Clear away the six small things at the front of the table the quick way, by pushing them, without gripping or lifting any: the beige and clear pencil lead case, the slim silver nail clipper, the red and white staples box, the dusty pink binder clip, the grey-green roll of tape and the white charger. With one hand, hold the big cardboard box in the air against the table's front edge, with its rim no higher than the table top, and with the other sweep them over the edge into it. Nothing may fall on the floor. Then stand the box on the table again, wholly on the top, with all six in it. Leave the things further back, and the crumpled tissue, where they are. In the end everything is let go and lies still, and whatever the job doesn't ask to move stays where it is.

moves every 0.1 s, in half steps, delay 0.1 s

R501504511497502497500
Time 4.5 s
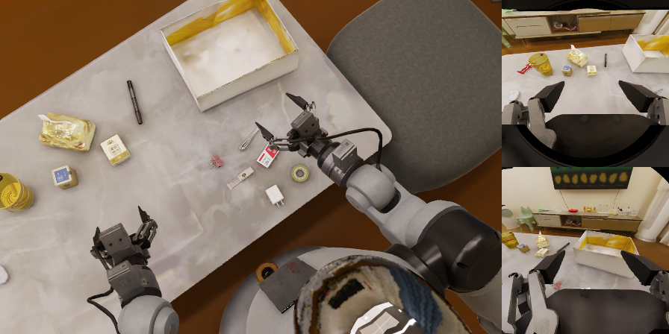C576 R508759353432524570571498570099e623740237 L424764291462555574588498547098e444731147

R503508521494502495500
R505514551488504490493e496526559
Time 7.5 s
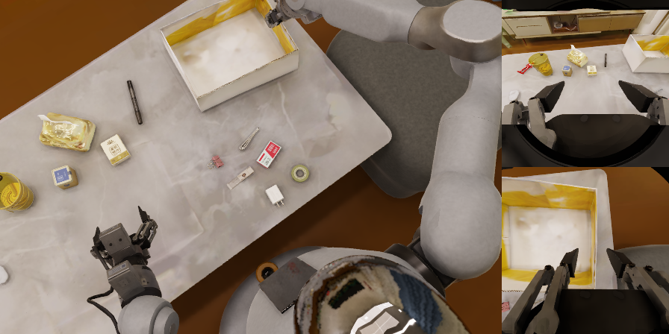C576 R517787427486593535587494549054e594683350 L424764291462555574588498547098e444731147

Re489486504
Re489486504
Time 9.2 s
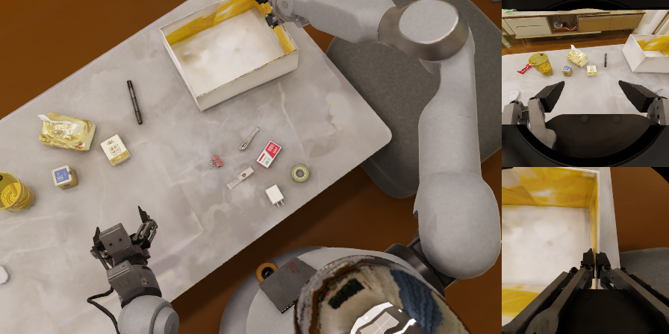C576 R514802433487593535587494548005e580684353 L424764291462555574588498547098e444731147

R503508497
R503496497
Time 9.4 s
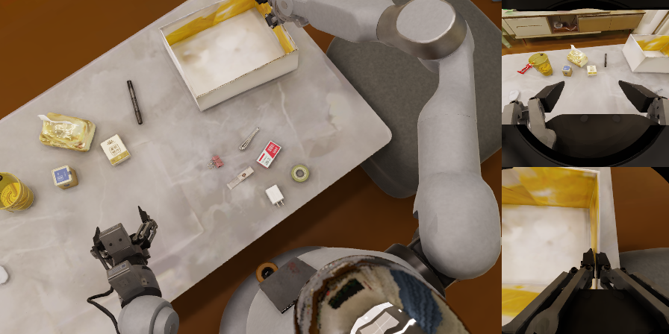C576 R514802433487593535587494549005e579683353 L424764291462555574588498547098e444731147

R504486495
R503462497e504460501
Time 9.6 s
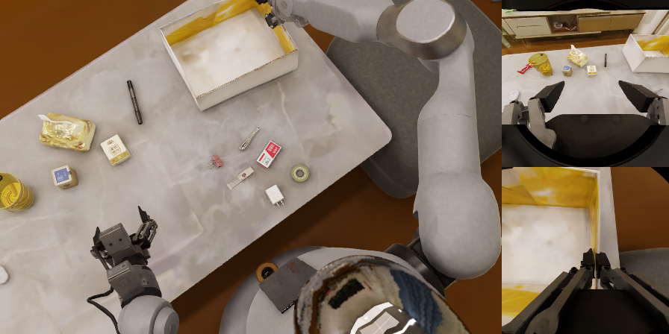C576 R515801432488593534587493549005e579682353 L424764291462555574588498547098e444731147

R500444500e507448501
R496446505
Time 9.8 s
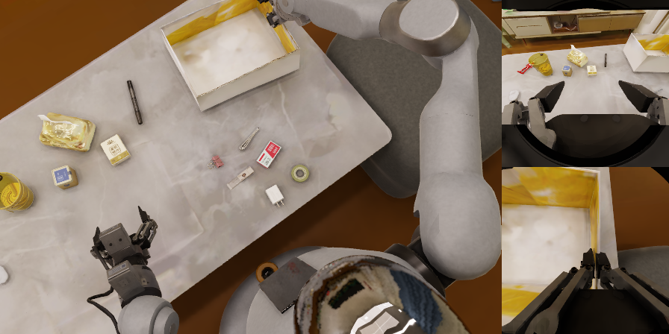C576 R515796432488593534587494549005e580678353 L424764291462555574588498547098e444731147

R498464499
R501486496
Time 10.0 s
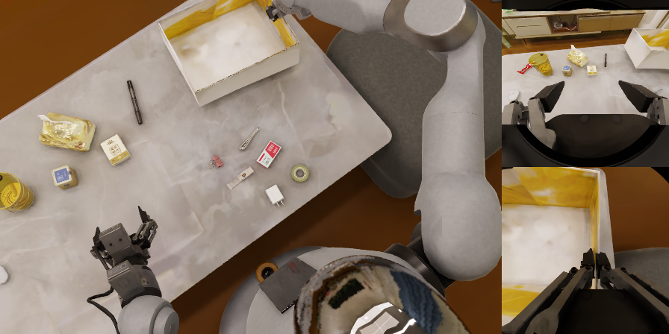C576 R515792432488593534587493549005e581675353 L424764291462555574588498547098e444731147

R498492499
hold
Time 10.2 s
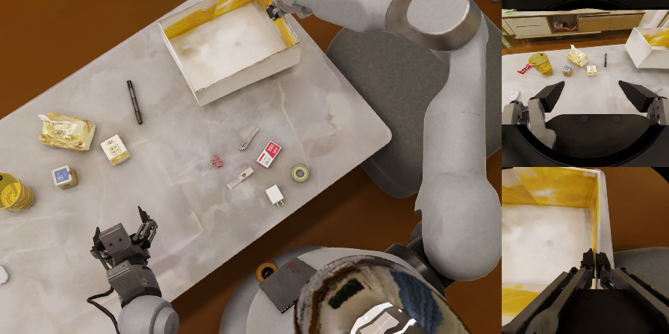C576 R515792432488593534587493549005e581675353 L424764291462555574588498547098e444731147

hold
R512498482
R526498465
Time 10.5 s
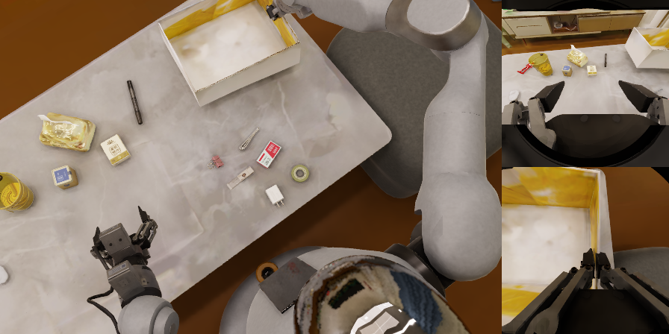C576 R516791431488593535587493549005e583674353 L424764291462555574588498547098e444731147

R546500434499496502496 Le465470502
R555498414499494502496 Le453462503
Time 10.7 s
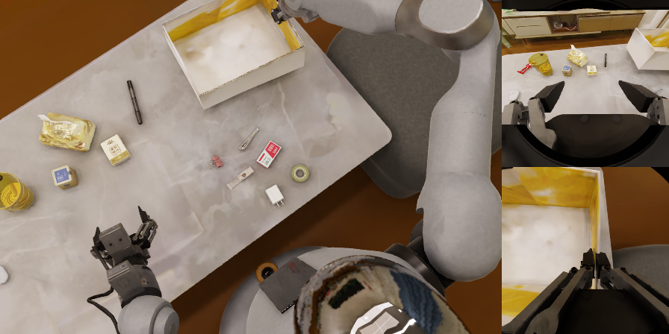C576 R520791427487593535587493549005e590672352 L424764291462555574588497547098e442729147

R567500397497494500496
R567500387499494502496e605480460
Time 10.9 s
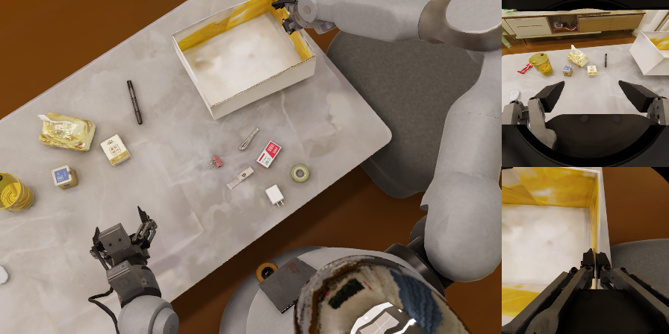C576 R528791418487593535586493550005e600670349 L424764291462555574588498547098e439726147

R569498381499494502496 Le473478504
R571500379497494500496 Le468472505
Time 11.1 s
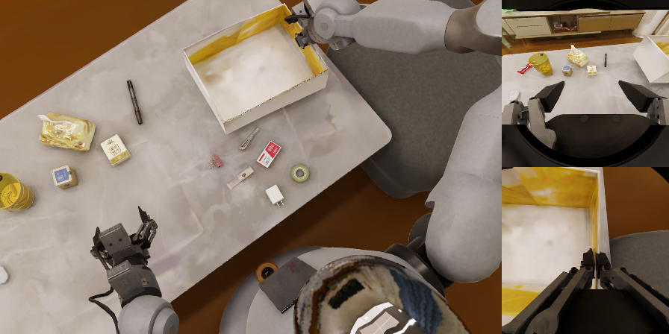C576 R536791407487593535586493551005e611669344 L424764291462555574588497547098e437724147

R568498383499492502496 L507506511501506508500
R568496385499494502496 L517516524503512513500
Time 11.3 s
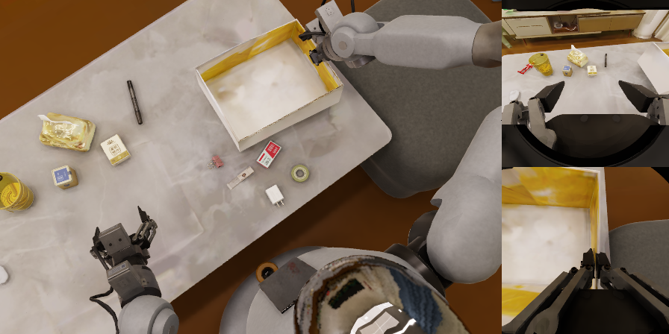C576 R544791396486593535585493553005e622670337 L425763292462554575589500546098e435723148

R569498381497494503496 L528530538505522519490
R567498381497494503496 L532538549506528528490e485510524
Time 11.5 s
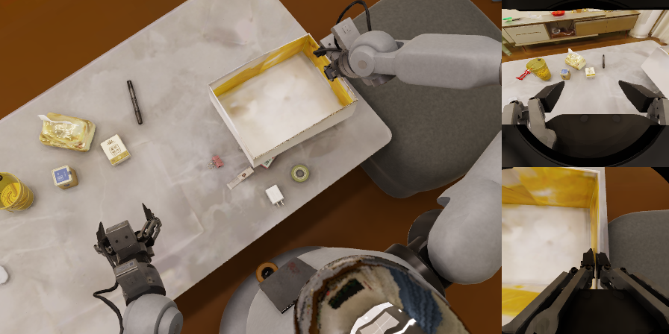C576 R552790385486593534584493554005e634673328 L427765296464549579592505539096e434724150

R570498384499496502496 L536548553505532532486e484514529
R567496387499496502496 L537548556506536536492
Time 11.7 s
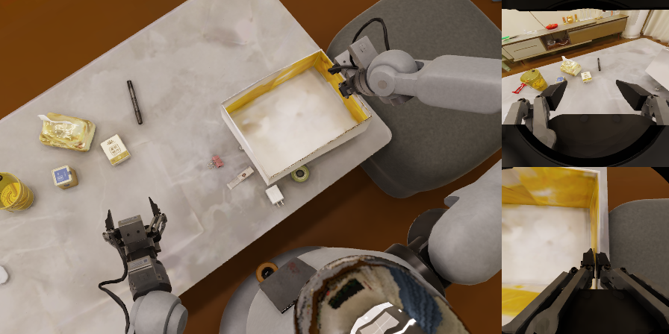C576 R561791374486593534583493556005e644677315 L431769302468543585595516528087e433725152

R567496387497494503496 L536548553506536536489
R567494387499494504496e556470372 L533550551506536536492
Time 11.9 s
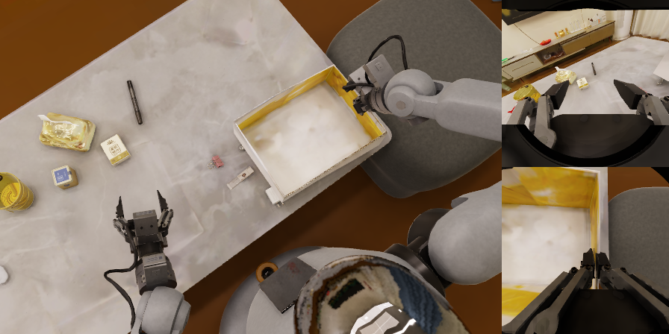C576 R568791364485593533582493557005e652679301 L436772307474536590595529516081e432727155

R571494388e537428388 L531546551506536536489
R578494386498494499496 L527548548505534538493
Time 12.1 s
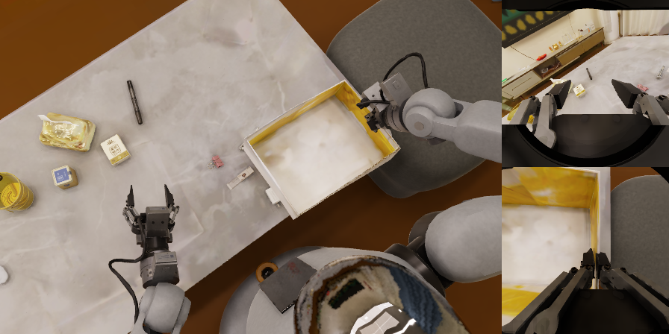C576 R575790354483593534581494558005e656676288 L440776313483530594591541504075e431730159

R581498383 L529544550505534538490
R576496386500496500496e500396409 L529546550506536536493
